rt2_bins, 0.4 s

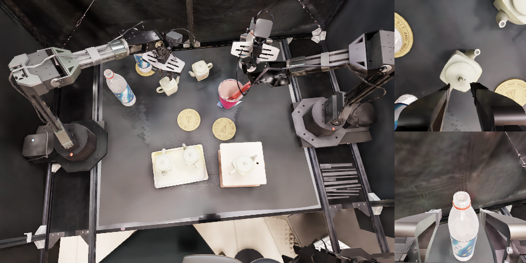R 278 -218 227, 90 -24 -36, -26 -97 -1, 52. L 221 112 114, 0 0 -100, -51 -86 0, 25. Camera -273 28 933, 30 -2 -95, -10 -100 -1

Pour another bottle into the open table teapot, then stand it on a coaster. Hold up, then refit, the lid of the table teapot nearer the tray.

0 134 126 125 128 128 128 0 128 128 122 128 128 128 139
